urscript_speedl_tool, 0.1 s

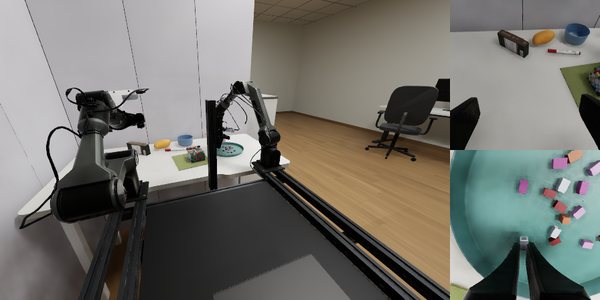R -41 411 1029, 1 100 -1, 86 -2 -51, 6. L -381 170 627, -24 51 83, 95 -5 30, 100. Camera 442, 0 39 92, 100 0 0

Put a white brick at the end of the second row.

speedl(in_tool([-0.007, -0.002, -0.001, -0.01, 0.03, -1.50]), a=5) # right
rq_move(246) # right
speedl(in_tool([0.000, 0.000, 0.000, 0.00, 0.00, 0.00]), a=5) # left
rq_move(0) # left
